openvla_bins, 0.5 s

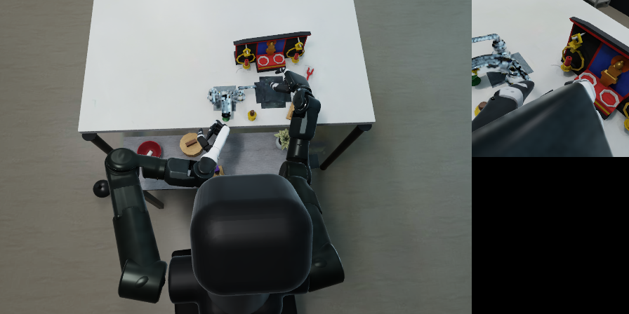R 139 -294 1179, -69 -35 63, 54 -83 13, 38, tips -30 55 207, -23 108 201, -28 70 135, -50 80 129, -71 91 124. L -101 -106 1133, -34 -59 73, 94 -28 21, 35, tips 11 56 214, 6 110 210, 19 64 148, 41 72 143, 64 83 142. Camera 1188, 0 -30 -95

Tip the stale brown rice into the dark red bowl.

128 128 128 126 128 128 117 128 128 128 128 128 128 128 128 128 128 128 128 128 128 128 174 119 145 125 130 132 100 128 128 128 128 128 128 128 128 128 128 128 128 128 128 128
